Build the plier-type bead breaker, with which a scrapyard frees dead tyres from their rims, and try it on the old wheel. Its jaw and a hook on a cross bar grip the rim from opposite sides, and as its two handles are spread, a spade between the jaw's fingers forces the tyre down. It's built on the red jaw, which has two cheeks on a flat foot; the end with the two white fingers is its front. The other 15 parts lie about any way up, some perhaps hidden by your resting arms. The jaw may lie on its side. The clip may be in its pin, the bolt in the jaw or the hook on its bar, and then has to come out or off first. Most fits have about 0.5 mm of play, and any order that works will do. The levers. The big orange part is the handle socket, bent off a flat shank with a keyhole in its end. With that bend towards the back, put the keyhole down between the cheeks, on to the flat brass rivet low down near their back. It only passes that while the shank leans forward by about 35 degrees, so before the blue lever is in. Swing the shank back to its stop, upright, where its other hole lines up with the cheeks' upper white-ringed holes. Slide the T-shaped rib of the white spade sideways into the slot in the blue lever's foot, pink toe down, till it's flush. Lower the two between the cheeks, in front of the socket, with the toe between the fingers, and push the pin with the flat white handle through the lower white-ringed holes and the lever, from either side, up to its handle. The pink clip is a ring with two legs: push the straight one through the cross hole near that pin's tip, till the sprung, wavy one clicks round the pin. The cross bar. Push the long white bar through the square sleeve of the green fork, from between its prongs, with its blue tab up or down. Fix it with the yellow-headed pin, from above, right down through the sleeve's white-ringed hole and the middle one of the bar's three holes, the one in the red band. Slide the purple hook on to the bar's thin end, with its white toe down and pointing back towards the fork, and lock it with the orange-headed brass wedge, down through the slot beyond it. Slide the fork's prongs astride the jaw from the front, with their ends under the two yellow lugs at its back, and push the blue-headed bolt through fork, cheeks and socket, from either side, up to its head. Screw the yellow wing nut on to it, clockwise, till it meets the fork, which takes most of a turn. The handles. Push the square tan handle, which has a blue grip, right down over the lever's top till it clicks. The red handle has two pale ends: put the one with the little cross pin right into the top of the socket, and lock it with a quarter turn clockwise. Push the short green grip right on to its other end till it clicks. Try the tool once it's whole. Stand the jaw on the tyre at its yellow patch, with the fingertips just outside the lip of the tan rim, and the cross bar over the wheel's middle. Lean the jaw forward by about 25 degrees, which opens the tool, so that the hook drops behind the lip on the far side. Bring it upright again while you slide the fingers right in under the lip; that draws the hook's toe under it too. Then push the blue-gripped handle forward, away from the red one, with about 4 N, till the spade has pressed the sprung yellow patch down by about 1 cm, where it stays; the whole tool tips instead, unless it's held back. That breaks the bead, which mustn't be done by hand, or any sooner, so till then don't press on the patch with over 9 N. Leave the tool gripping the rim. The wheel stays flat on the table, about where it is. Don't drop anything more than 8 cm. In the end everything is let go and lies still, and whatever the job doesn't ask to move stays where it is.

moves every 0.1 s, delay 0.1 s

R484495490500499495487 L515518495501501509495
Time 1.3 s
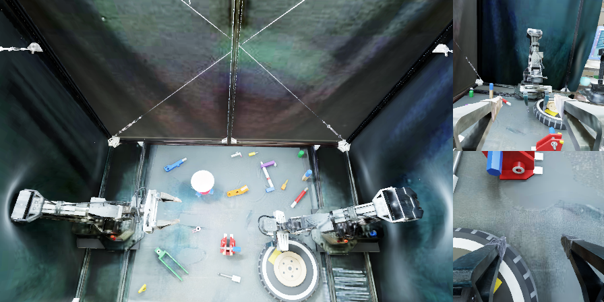C563 R544794299441580492500509600062 L459743309599486502500512599063

R469489479499498490487 L531537491502502519495
R454482473501498488481 L540551484503504525491
R450479473503500487487 L540554483503504525494
R448476475507504488490 L535558481504505524491
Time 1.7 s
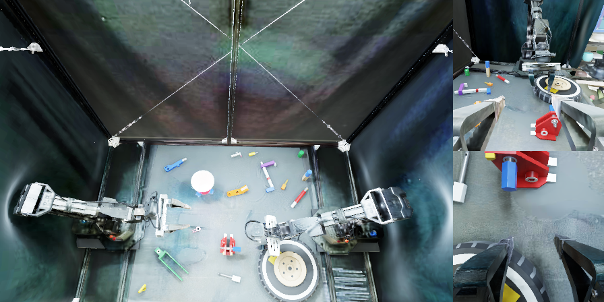C563 R533791292454588492502510600041 L469758305599513498501508600054

R448475476510506489500 L531559480505505523494
R464480485508503495500 L525562481505504521492
R481486494504500500500 L521563481505504518494
R490489500 L520562485503502510495
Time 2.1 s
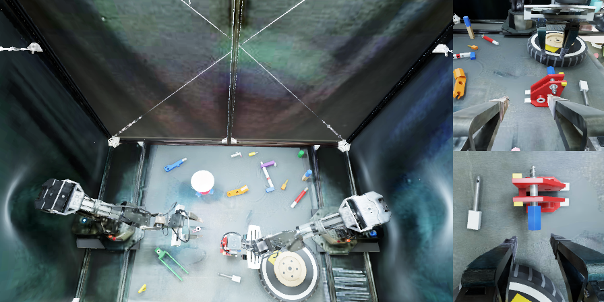C563 R523787286464593502507501600038 L477781299591541494505503600044

R493490501 L520560487501501504500
R493490501 L525545485
R493490501 L530531482
R495491501 L526513485
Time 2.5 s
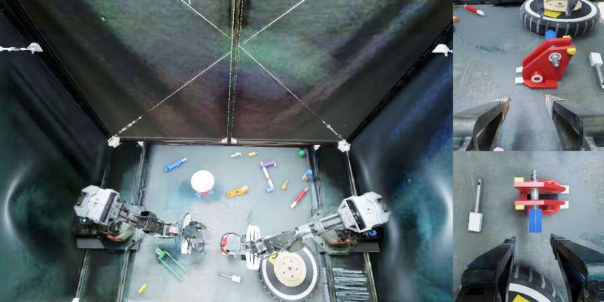C563 R521785285463593502506501600038 L485801293588546494507501600042

R497494501 L518502490
R498496501 L511495495
R498496501 L507493498
R499497501 L504493499
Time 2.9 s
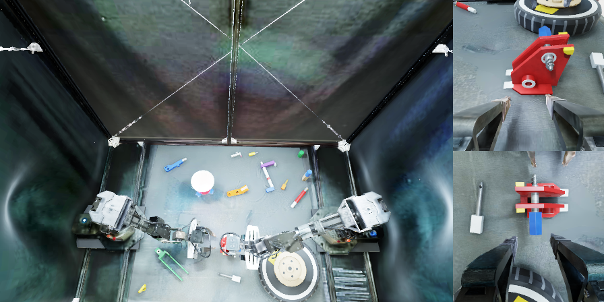C563 R521785285462593502506501600038 L488803291589546494506501600042

R499497501 L503494500
R500499501 L503494499
R500499501 L503493499
L503493500
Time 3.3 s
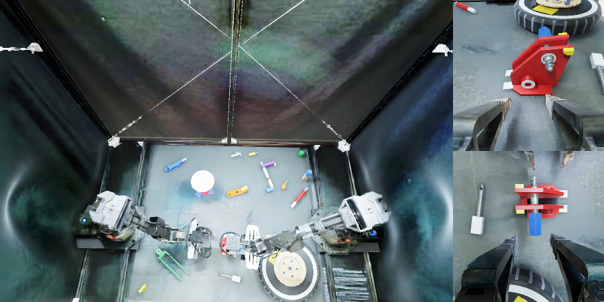C563 R521784286462592502506501600038 L488802291589546494506501600042

L502494500
L502495500
L501496500
L501498500
hold
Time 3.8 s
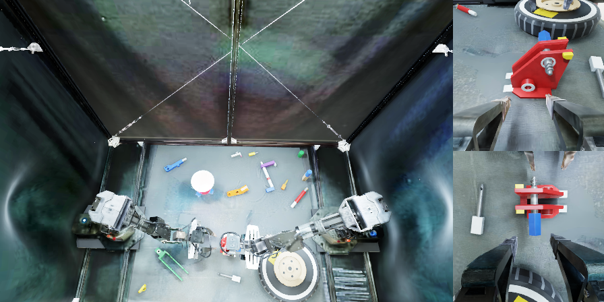C563 R521784286462592502507501600038 L489801291589545494506501600042

hold
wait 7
R497509501 L505503499
R495519503 L510506499
R494526503 L512511499
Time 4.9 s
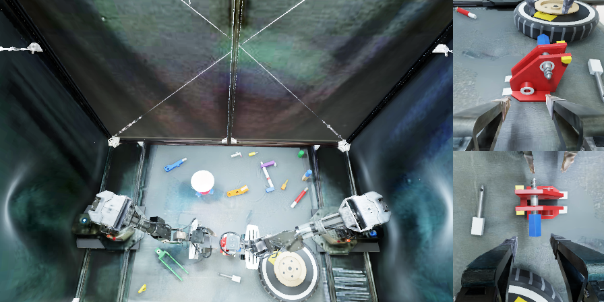C563 R519785286460592501507502600038 L491801290590543493507502600042

R497530503 L512514500
R499530502 L513514502
R499529502 L512515502501500502500
R501522501 L508512502
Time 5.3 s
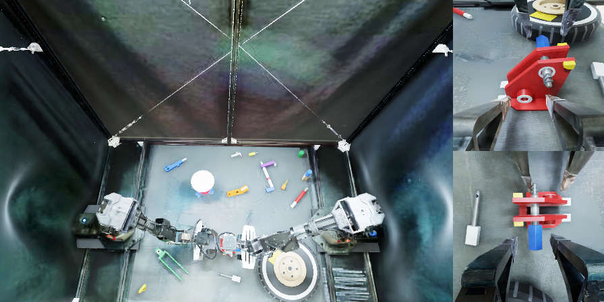C563 R516792286460592501506502600038 L495804289590543493507502600042

R504516502501501497500 L503509502
R505512502501501497500 L499507503
R505510501 L499506503
R505509501 L498506502
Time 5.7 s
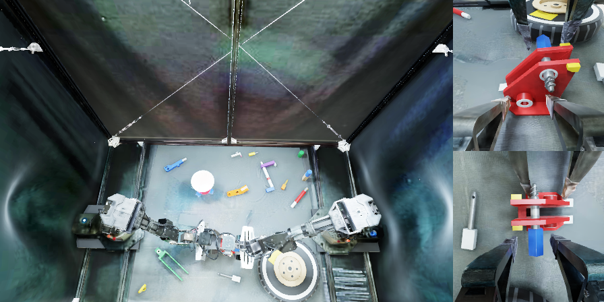C563 R516793286460592502507501600038 L496805290590544493507501600042

R505509501 L499505503
R505508501 L499503501
R504506500 L499502501
R502503500
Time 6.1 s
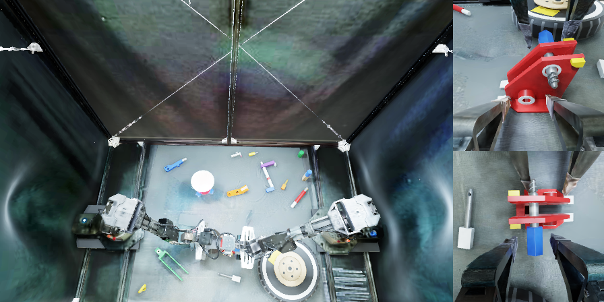C563 R517795287462592502507501600038 L496806290589545493507501600042

hold
hold
hold
hold
R500500499500500500463 L500500500
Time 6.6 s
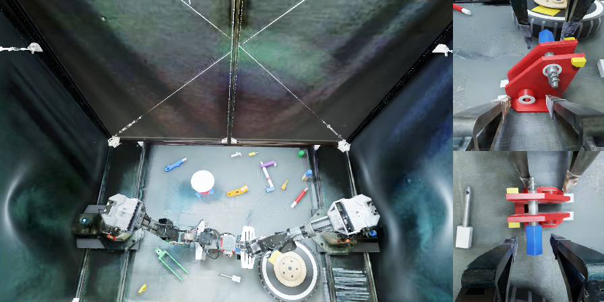C563 R518796287462593502507501600031 L496806290589545493507501600042

R499499499500500500463 L501501499
R499499499500499500477 L502500500500500500460
R500500500500500500484 L501500500500500500460
R500500499500500500484 L501499500500500500471
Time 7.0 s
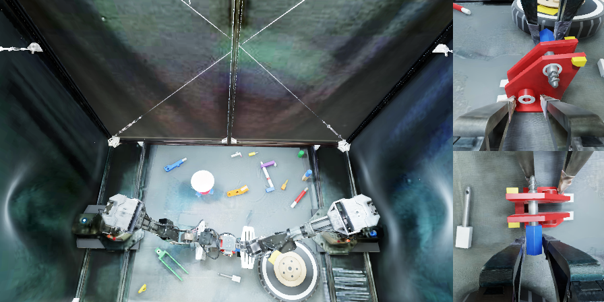C563 R518796287462593502507501600018 L496806290589545494507501600021

R499499500500500500484 L500499499500500500480
L501499499500500500480
L500499498500501500480
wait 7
R502500500
R505499499
R508500499
R508499499
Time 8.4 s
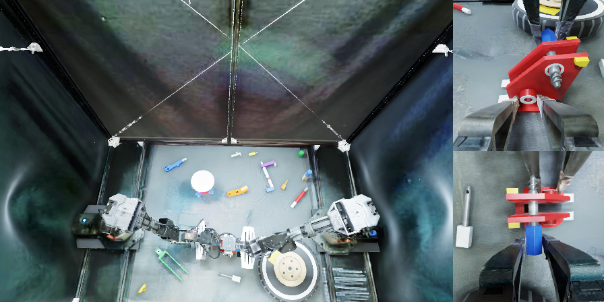C563 R518796287462593502507501600018 L496806290589545493507501600021

R509499500
R511499500
R512499500
R510499500
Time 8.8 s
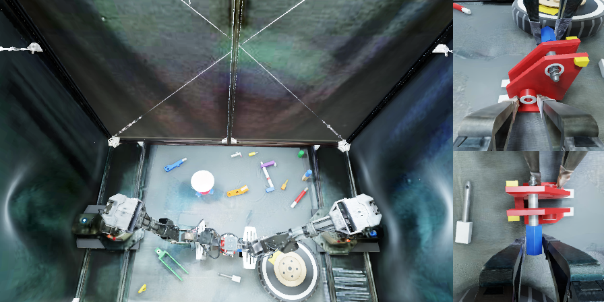C563 R520796286462593502507501600018 L496806290589545493507501600021

R510500500
R512500500
R512500500
R510500500
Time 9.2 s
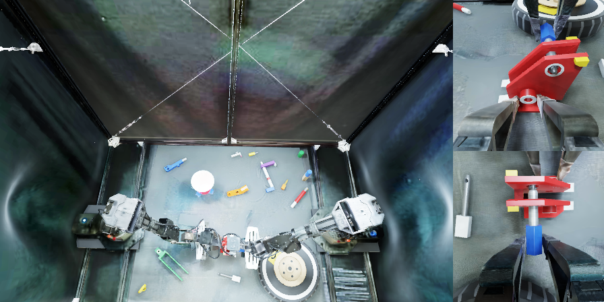C563 R522796286462593502507501600018 L496806290589545493507501600021

R510500500
R511500500
R512500499
R509500500
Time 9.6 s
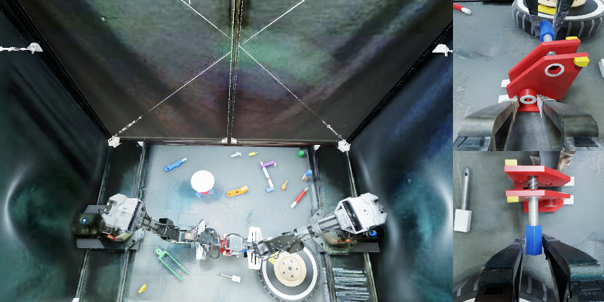C563 R525796286462593502507501600018 L496806290589545493507501600021

R510500500
R511500500
R513500500
R510500500
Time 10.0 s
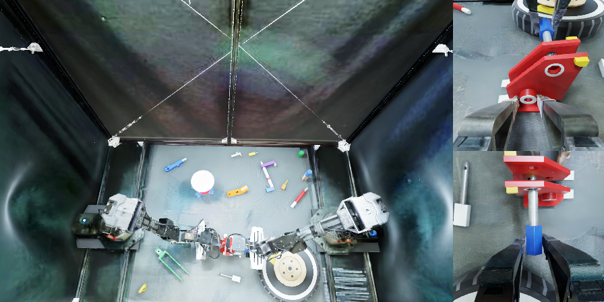C563 R527796286462593502507501600018 L496806290589545493507501600021

R510500500
R511500499
R512500500
R509499499
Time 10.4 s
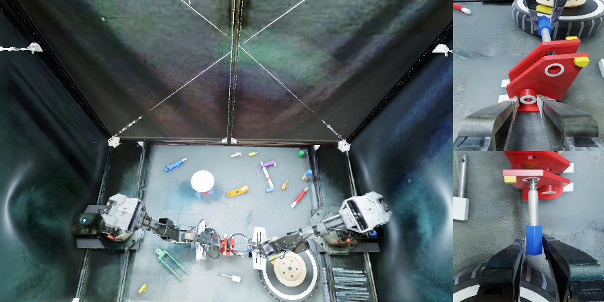C563 R530796286463593503508500600018 L496806290589545493507501600021

R509499498
R510499497
R511499497
R509499498
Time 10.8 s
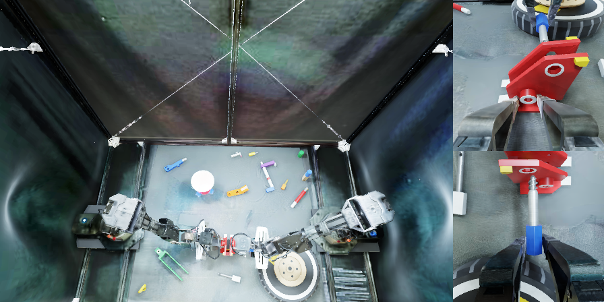C563 R532796286463593503508500600018 L496806290589545493507501600021

R506500498
R505500498
R504500498
R504500498
R503500498
